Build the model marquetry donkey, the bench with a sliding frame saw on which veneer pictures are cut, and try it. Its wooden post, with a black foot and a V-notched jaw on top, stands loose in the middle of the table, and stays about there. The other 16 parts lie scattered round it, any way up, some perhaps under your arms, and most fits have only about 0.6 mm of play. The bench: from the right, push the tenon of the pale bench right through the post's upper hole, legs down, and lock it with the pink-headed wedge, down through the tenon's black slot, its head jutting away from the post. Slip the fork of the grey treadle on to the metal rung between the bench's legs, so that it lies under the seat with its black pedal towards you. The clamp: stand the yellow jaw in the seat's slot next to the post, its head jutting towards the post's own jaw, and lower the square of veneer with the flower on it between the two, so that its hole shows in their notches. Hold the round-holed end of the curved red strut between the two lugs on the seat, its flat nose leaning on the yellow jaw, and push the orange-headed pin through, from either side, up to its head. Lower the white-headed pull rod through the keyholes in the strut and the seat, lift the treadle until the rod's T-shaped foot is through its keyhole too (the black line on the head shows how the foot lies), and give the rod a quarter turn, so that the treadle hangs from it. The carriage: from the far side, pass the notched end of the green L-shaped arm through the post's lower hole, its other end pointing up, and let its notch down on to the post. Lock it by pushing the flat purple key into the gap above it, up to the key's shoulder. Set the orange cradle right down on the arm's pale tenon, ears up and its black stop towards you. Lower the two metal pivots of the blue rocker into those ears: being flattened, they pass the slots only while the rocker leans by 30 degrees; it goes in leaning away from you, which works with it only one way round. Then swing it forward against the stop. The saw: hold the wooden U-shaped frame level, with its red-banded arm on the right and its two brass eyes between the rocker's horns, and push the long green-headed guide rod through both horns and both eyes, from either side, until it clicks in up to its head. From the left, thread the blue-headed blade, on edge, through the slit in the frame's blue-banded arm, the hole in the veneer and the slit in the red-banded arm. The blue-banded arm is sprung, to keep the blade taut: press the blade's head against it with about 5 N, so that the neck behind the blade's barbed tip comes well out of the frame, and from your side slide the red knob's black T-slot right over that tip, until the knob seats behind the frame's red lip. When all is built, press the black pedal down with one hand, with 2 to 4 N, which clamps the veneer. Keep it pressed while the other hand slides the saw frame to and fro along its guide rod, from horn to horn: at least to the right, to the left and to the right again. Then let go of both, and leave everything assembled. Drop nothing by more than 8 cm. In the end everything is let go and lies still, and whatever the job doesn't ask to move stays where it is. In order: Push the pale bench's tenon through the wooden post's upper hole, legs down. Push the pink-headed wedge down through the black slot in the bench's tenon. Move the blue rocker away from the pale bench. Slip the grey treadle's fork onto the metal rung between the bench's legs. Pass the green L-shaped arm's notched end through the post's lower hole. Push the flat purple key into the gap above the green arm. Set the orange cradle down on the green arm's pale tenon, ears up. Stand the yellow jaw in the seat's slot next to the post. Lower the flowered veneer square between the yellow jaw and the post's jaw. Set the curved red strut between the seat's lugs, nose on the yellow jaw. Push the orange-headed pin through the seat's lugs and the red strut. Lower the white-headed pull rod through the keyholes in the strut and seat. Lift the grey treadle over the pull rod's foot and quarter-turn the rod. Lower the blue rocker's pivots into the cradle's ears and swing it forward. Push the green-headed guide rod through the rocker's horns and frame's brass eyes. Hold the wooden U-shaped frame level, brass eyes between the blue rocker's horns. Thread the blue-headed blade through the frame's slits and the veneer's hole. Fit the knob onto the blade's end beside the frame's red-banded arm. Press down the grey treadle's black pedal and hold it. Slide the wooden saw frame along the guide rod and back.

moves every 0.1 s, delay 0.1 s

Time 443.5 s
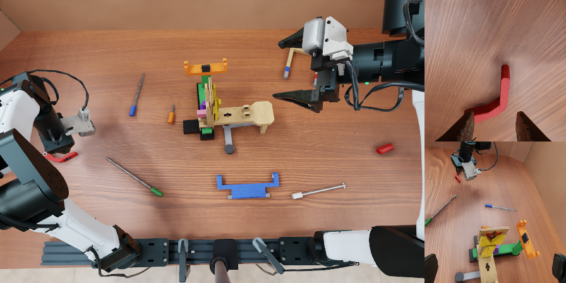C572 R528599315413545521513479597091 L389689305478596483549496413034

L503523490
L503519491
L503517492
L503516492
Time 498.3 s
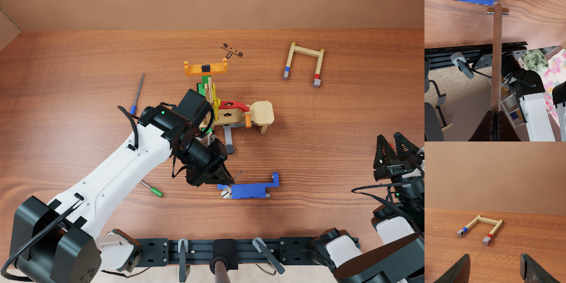C572 R604646301485502599599501515041 L511655273570557458570452552006

L495486509476483499495
L496485512476483499495
L496483514477483498495
L496483514477483498495
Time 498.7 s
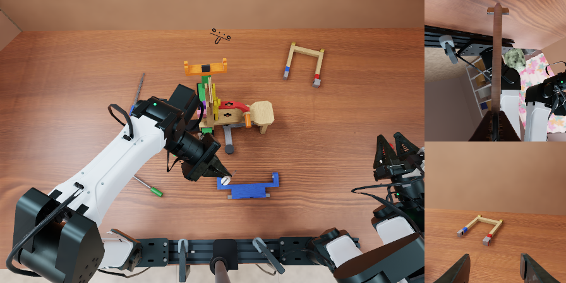C572 R604646301485502599599501515041 L510652278577549459560467572006

L496483514476483497495
L495482514476483497495
R492498505496495496500 L496486509482488497495
R484496509492490492500 L498488504488493497495
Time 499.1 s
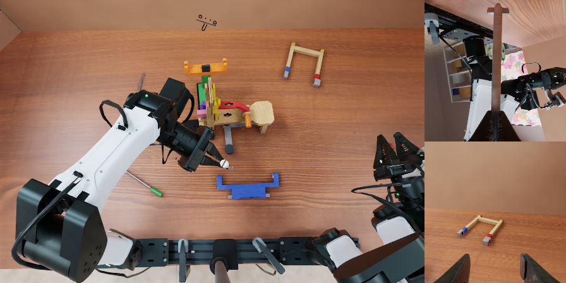C572 R604648301485504599599505515041 L509650282583542462549480585006

R474481509495486481500 L499491500493496497495
R468470507499483473500 L499492500495497498495
R477474504502487475500 L498493500496498498495
R477476502504487477500 L498494500497498498495
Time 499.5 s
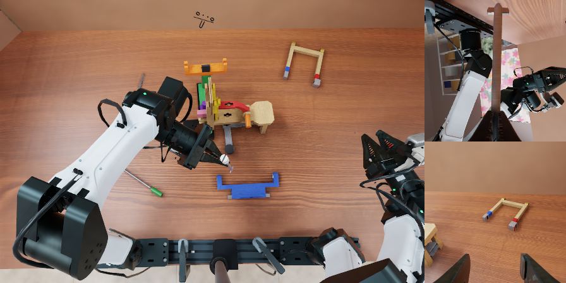C572 R593646303469518593595505531041 L510648283584539462546486588006

R472478499501487481500 L498495501499499498495
R469478498501486483500 L499497500
R469475498503486482500 L500498499
R467477497501485484500
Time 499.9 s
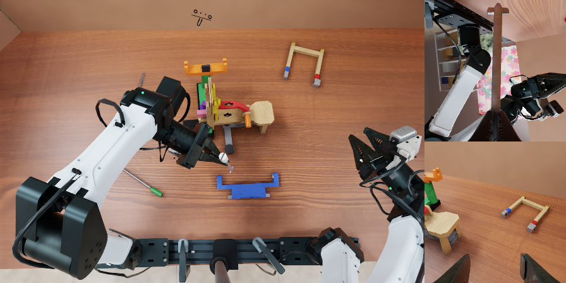C572 R582642302458526587590498544041 L509647283585537463544487589006

R468479497500486486500
R469478497501486486500
R466479496499486487500
R471482497499488488500
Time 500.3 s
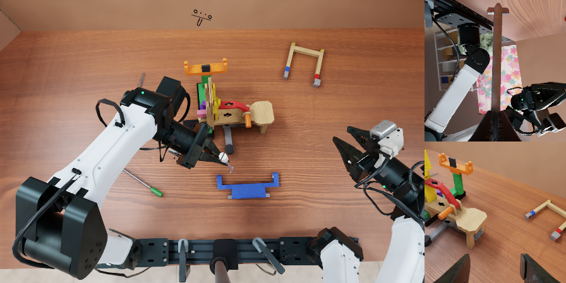C572 R569637299446536576580495559041 L509647283585537463544487589006

R471482497499488488500
R468482495498487488500
R474485496498489490500
R474484496498489490500
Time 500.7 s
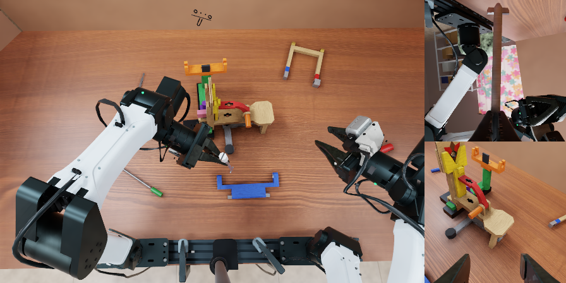C572 R557633297438544565569490572041 L509647283585537463544487589006

R471484495496488489500
R475485496497490491500
R476484496497491490500
R473484493495490490500
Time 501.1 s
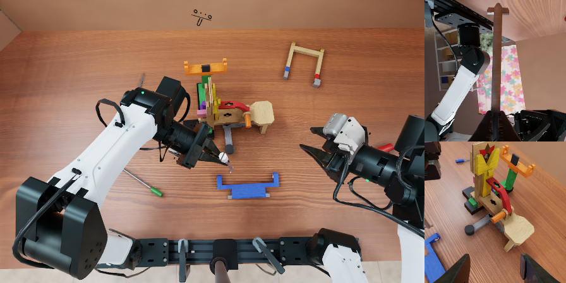C572 R547629294434554553556488582041 L509647283585537463544487589006

R477485496497492492500
R477484496497492492500
R473483493495490491500
R477483496497492493500
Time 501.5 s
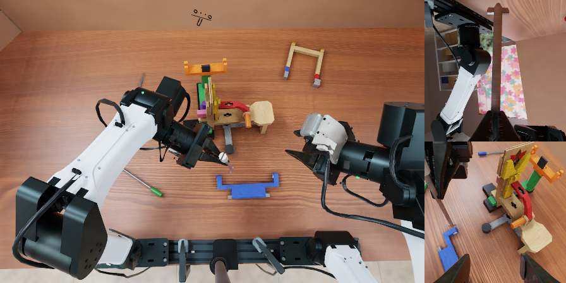C572 R536624290433563538541489591041 L509647283585537463545487589006

R476483497497492492500
R472483495495490491500
R476484498497492493500
R474486499497492493500
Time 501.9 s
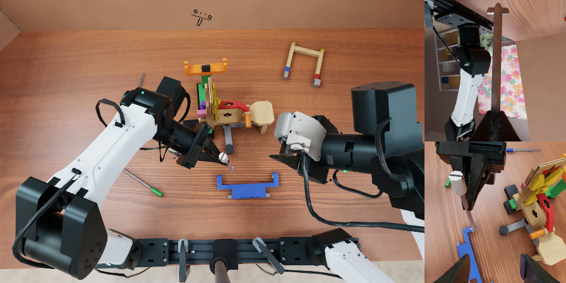C572 R527620288434571525527491596041 L509647283585537463545487589006

R471488497495491492500
R472486498497492494500
R475491499498494494500
R478494497499495495500
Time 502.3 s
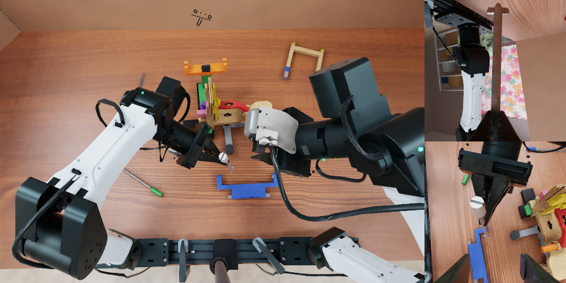C572 R517618286439578512515496599041 L509647283585537463545487589006

R479495496499495496500
R483495497499496496500
R487495499499497497500
R489498501
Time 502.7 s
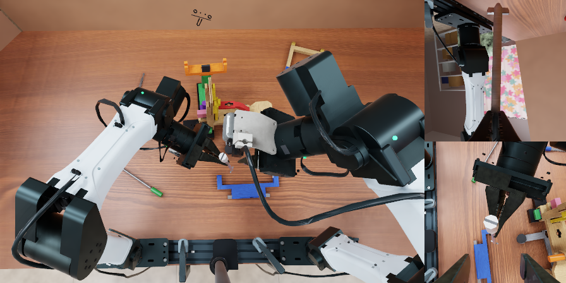C572 R511618284443582506507498600041 L509647283585537463545487589006

R491500501
R492502501
R491504501501500500500
R492507500
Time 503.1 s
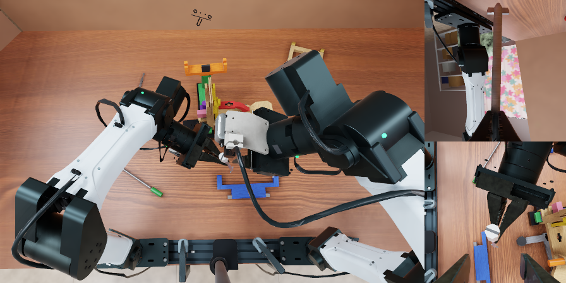C572 R509618284443582507506496600041 L509647283585537463545487589006

R494508499
R496506500
R497504500
R497503501
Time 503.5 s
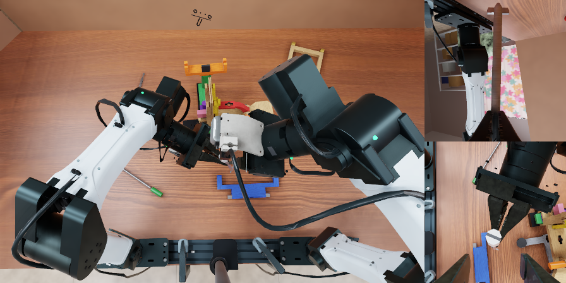C572 R508619284444582507506496600041 L509647283585537463545487589006

R497503500
R497503500
R498502500
hold
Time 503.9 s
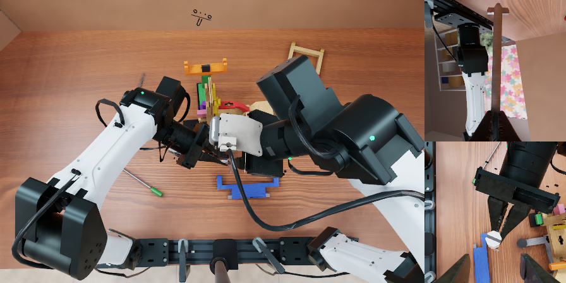C572 R508620284443582507506496600041 L509647283585537463545487589006

hold
hold
R497508500
R494514499500500501500
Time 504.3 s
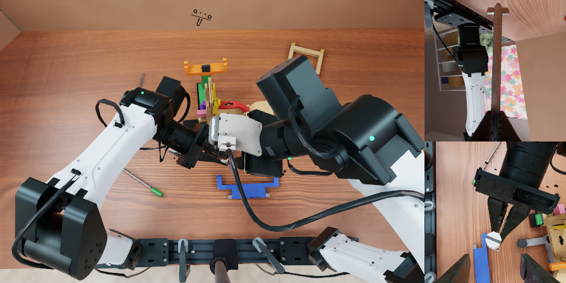C572 R507620284443582507507496600041 L509647283585537463545487589006

R497512498
R499508497
R498503498
R498504497
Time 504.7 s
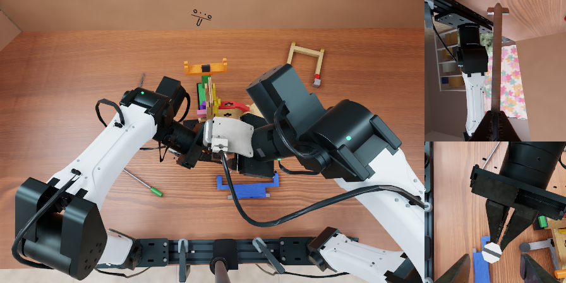C572 R505626285443582506506497600041 L509647283585537463545487589006

R499504498
R499502498
R499501498
R499501498
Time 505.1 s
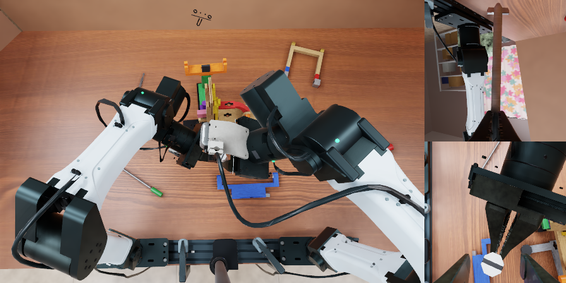C572 R503629285443582506506498600041 L509647283585537463545487589006

R500501498
R501499498
R502496498
R502494498
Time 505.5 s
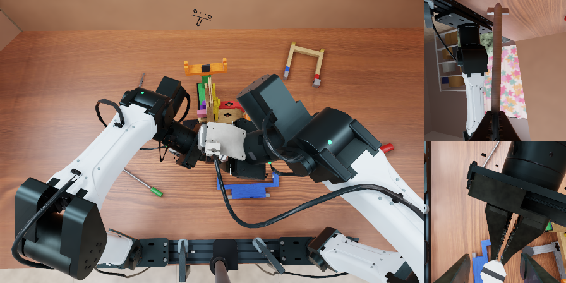C572 R503631285444583505507498600041 L509647283585537463545487589006

R502494498
R502494498
R502494499
R502495499
R501497500
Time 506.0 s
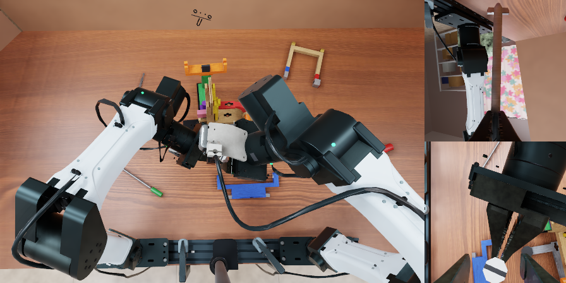C572 R503630284443582506507497600041 L509647283585537463545487589006

hold
hold
R500499500501500500466
R500499500501499500466
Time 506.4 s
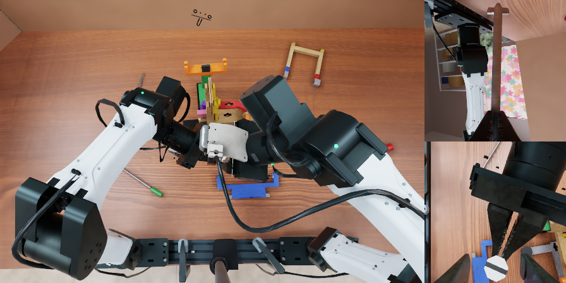C572 R503629284443582507507497600021 L509647283585537463545487589006

R500500500501499500486
R500499500500500500492
R500500500500500500492
R500499500500500500492
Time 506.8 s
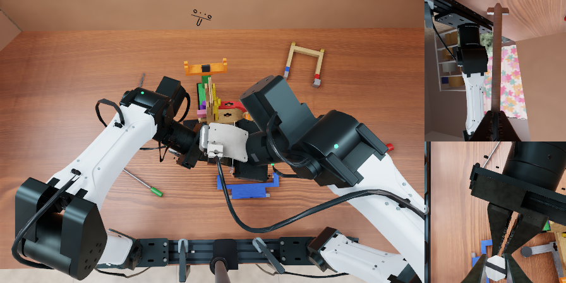C572 R503629284443582507507496600015 L509647283585537463545487589006

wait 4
L499500500500500500515
L499500500500500500515
L500500500500500500512
hold
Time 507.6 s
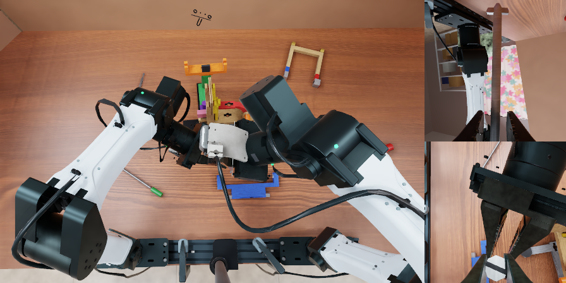C572 R503629284443582507507496600015 L509647283585537463545486588020

hold
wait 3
L493494503
L486489505
R505496508501508501490 L479482509506500499500
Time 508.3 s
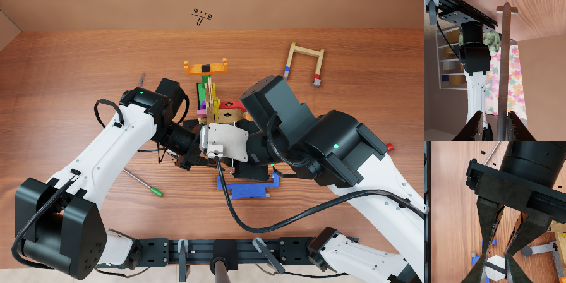C572 R503629284442581506506497600015 L507645281585536461544493589020

R511493516501516500490 L477480511512502499500
R515489520501522501490 L479485503520506501500
R517486524502526502490 L482490495526509503500
R517485527502528503490 L483492487529510505500
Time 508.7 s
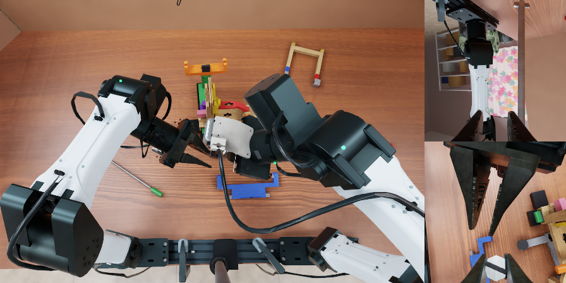C572 R507627288445582516522496597015 L500640281583541463547483587020

R517484528502529503490 L482493484529509506500
R515484532501529504490 L481498483527508508500
R512483536502529504490 L480504483524508509500
R508483541502529505490 L479507485523507510500
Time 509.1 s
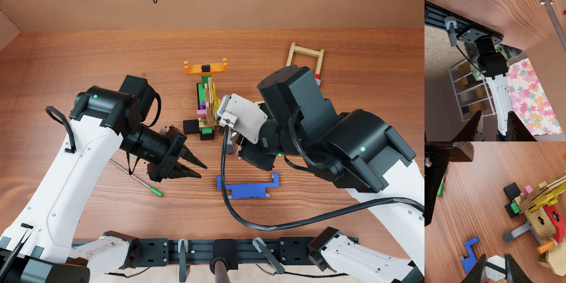C572 R511622296449579533547494588015 L494636274578555471555461574020

R505486545501529505490 L479508486523507510500
R502491549500528505490 L480508489523506510500
R501491550500527505490 L481509492523506510500
R501494540500521505490 L485509496517505509500
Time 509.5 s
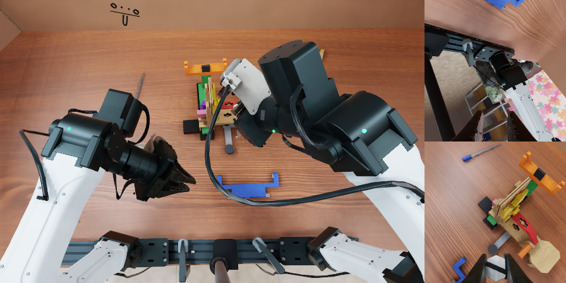C572 R511616310455576547568496573015 L489637268572567482563449559020

R501495540501521505490 L486511498516505509500
R500495543502522506490 L486512499517505510500
R500496538501519505490 L488511500515504508500
R503505534500518504490 L488511502517505509500
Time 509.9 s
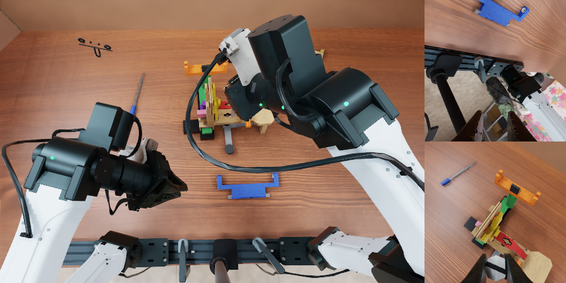C572 R509614321460573556580498560015 L484639266566575492568445548020

R503508533501517505490 L488514503518506511500
R503512526501513504490 L487516505520508513500
R505519516499510502490 L486517507522508513500
R505521508498506499490 L487517511522508514500
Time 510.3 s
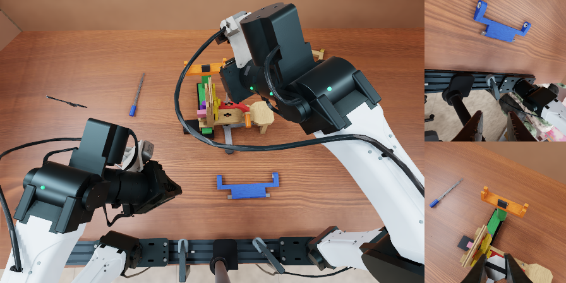C572 R509614328462568563586501550015 L481643267560580505575442532020

R506520505497505498490 L488517512522508514500
R505512504498504499490 L490517516522508515500
R504511504499503499490 L490517518521508515500
R504511504499503499490 L492516520521508515500
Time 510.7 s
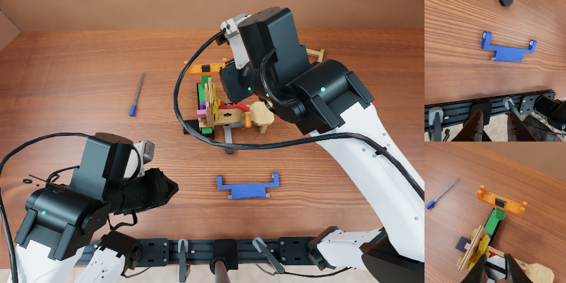C572 R509616328464569562587502549015 L479647271552583520583446511020

R504511503499502499490 L493515522522508515500
R504508502 L497514524522507515500
R503504502 L498514525522507515500
R502501502 L500513525522506515500
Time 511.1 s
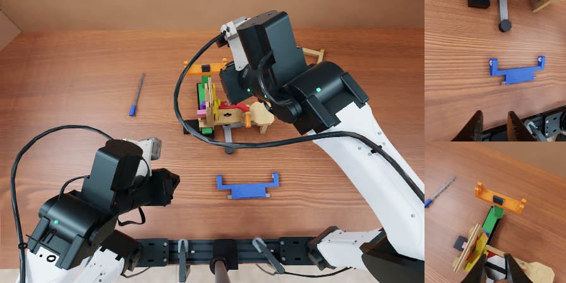C572 R510619329465570562588501547015 L479651278546581535588454491021

L501512525522506515500
L504510525523505514500
L506509525524504514500
L507508523524504513500
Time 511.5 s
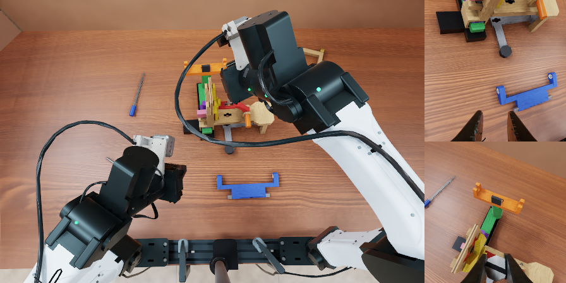C572 R510619329466570562588501547015 L483653285543574551590467473021

L507507521524503513500
L508505518524502512500
L509504515523501511500
L503503512517499510500
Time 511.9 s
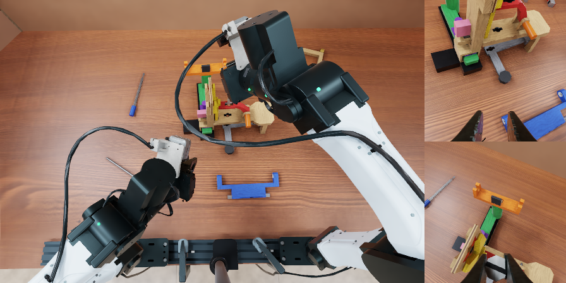C572 R510619330466570562588501547015 L489654291543561566589481460021

L502502509516498509500
L504500508517498507500
L505501506516498506500
L500502506512497506500
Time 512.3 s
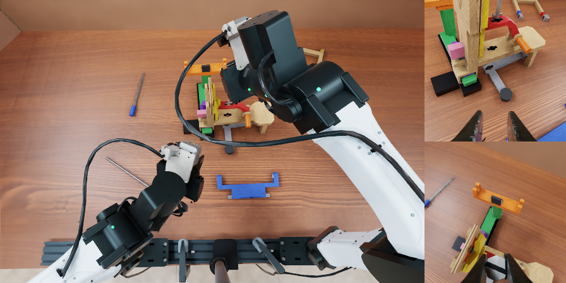C572 R510619330466570562588501547015 L492654292543551575589491455021

L499500504511496505500
L501499502512497504500
L503499501514497503500
L501499501513496504500
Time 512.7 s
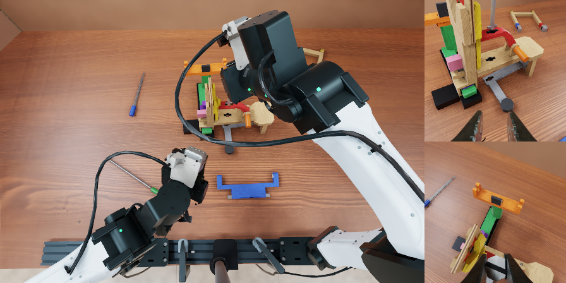C572 R510619330466570562588501547015 L495653292543541580589496454021

L498501502509496505500
L496501503505496505500
L496502503503496504500
L498502502502497503500
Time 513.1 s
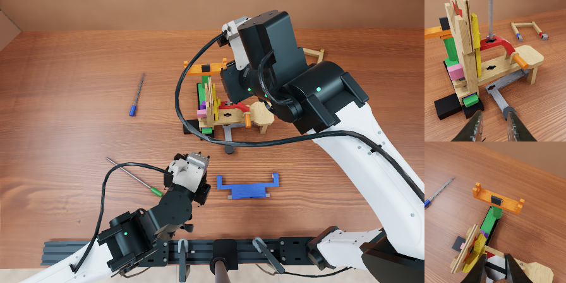C572 R510619330466570562588501547015 L494653292541537583590501456021

L498502502502498502500
L498502502501498502500
L499503502
L500502501
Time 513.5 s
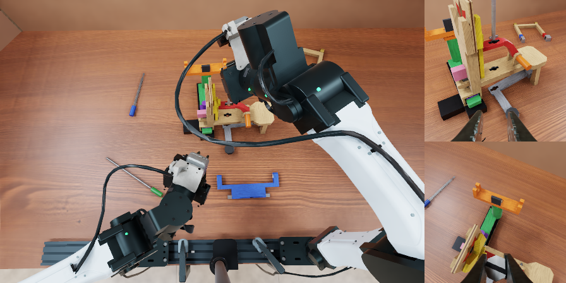C572 R510619330466570562588501547015 L494653293539537584590503457021

hold
hold
hold
R500500499
